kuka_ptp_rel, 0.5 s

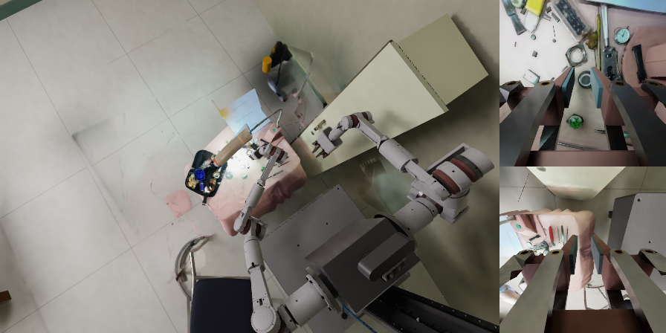R joints 60 113 80 100 37 56 70, 409 -194 283, 1 9 -100, -100 0 -1, 19. L joints -136 -108 150 -62 -18 93 -68, 621 -3 46, 27 2 -96, 12 -99 2, 22. Camera 305 258 1436, 19 -14 -97, -57 -82 0

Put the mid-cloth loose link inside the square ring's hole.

R: GRIP(20.1)
L: PTP_REL {A1 0.04, A2 1.32, A3 0.46, A4 -2.18, A5 -0.24, A6 0.14, A7 1.81}
L: GRIP(20.7)
